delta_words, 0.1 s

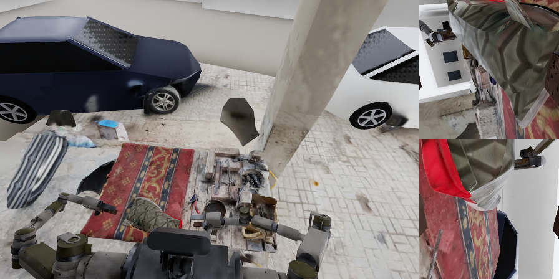R -52 1196 415, -98 20 8, -20 -97 11, 84. L -546 1195 472, 94 28 -17, -26 96 14, 84. Camera 1345, 3 74 67, 100 -3 0

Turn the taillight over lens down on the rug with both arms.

done
